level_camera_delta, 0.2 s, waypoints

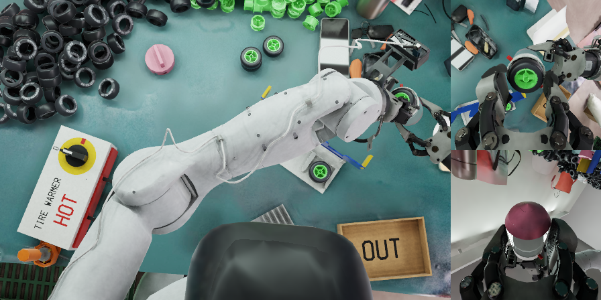R 366 1087 265, -65 15 75, -69 31 -66, 60. L 328 1022 271, 63 74 23, 64 -33 -69, 48. Camera 1299, 0 99 17, 100 0 0

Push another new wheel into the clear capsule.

R500500500500500500459 L501507498500500501458
